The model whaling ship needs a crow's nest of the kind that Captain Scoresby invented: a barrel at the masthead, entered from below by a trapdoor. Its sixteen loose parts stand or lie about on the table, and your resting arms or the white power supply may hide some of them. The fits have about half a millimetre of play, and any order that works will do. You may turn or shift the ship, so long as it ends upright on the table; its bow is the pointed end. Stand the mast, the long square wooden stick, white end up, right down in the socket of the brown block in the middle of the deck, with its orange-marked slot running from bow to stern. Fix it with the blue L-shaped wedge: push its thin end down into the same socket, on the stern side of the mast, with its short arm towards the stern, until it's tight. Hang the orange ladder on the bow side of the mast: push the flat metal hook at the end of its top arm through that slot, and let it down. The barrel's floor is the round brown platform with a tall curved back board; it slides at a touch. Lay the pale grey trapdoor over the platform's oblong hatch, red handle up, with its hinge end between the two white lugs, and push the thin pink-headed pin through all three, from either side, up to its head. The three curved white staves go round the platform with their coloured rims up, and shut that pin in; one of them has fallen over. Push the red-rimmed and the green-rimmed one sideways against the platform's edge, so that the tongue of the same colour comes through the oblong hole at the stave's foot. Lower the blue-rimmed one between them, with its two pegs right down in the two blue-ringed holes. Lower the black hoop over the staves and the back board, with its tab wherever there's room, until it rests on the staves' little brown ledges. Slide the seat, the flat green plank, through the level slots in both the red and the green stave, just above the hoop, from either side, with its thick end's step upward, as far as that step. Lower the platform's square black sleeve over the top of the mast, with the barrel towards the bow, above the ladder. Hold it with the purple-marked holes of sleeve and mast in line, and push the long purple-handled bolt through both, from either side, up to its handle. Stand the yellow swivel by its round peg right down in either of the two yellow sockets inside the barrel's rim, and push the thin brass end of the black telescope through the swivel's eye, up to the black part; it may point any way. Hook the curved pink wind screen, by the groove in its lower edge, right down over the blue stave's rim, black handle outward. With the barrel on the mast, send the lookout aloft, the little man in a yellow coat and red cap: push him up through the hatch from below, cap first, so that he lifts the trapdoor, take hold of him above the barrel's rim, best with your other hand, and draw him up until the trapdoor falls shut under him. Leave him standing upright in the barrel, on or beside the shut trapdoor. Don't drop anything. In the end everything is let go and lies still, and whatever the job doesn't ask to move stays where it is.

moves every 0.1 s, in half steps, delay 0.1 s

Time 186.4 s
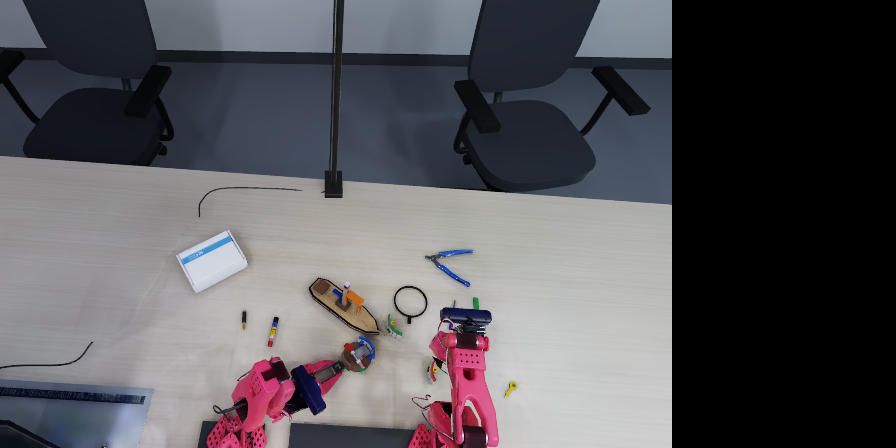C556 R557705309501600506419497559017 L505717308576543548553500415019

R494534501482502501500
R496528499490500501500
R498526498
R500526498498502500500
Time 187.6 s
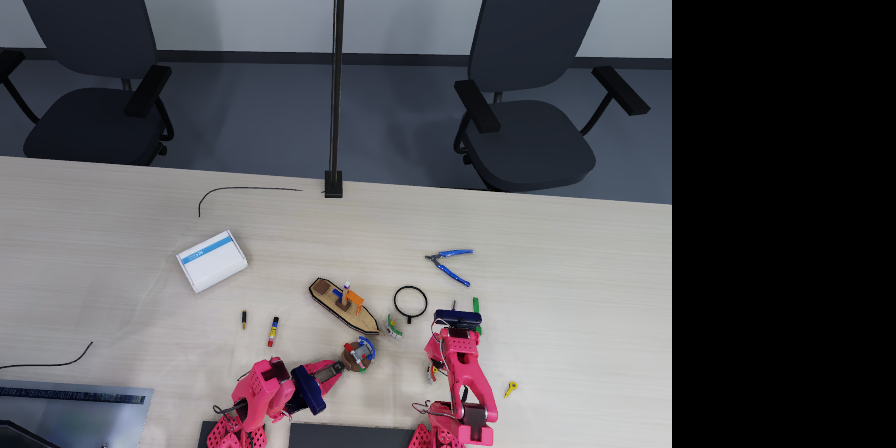C556 R558713308501600499420501560017 L505717308576543548553500415019

hold
hold
R500502500502500500483
R500502500502500500483
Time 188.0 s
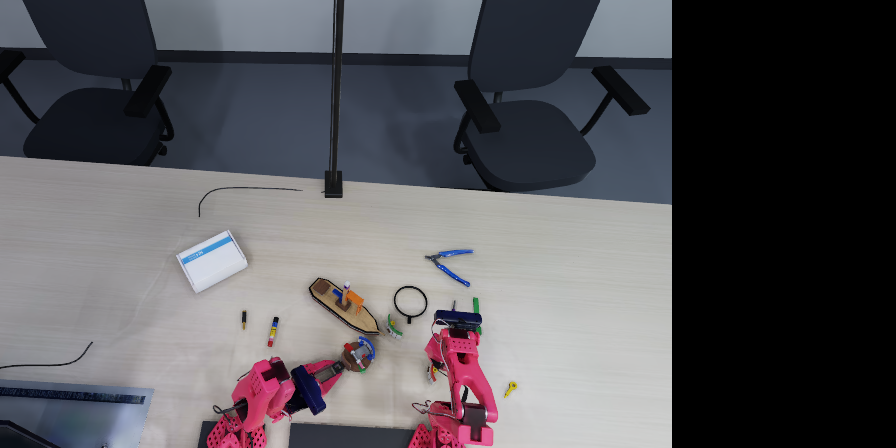C556 R558713308501600499420501560006 L505717308576543548553500415019

R500500500502500500492
hold
hold
hold
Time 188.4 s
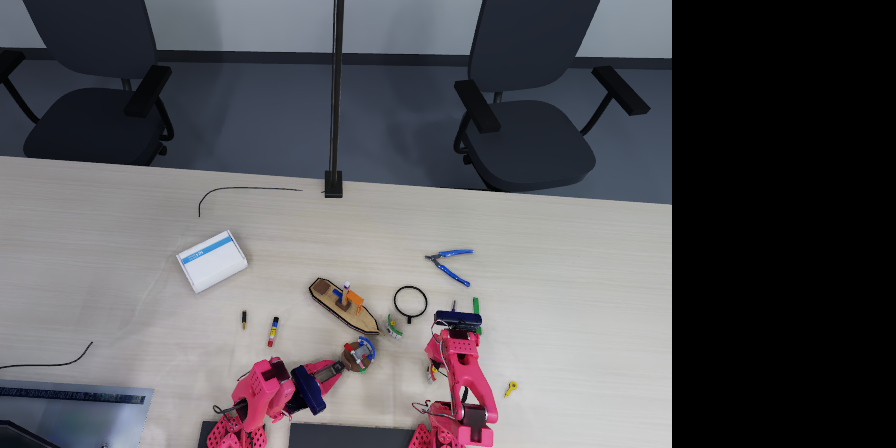C556 R558713308501600500420501560003 L505717308576543548553500415019

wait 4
R500492500
R500482500
R492476503498494500498
R483470509500484500498
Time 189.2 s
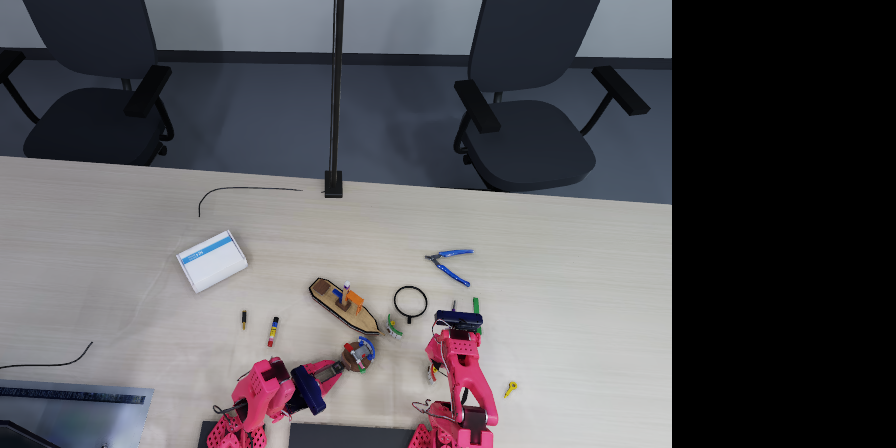C556 R558711308501600500420501559003 L505717308576543548553500415019

R462484516500464500498
R447498522498450500498
R438502517498446500498
R435500514500444500498
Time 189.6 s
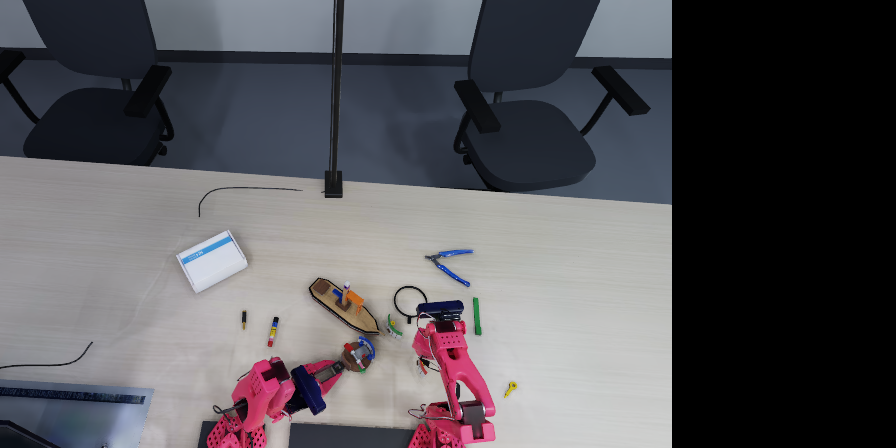C556 R548709311501600500405501532003 L505717308576543548553500415019

R443502509502452500498
R450504505502462500498
R470516500500476500498
R488526500500490500498
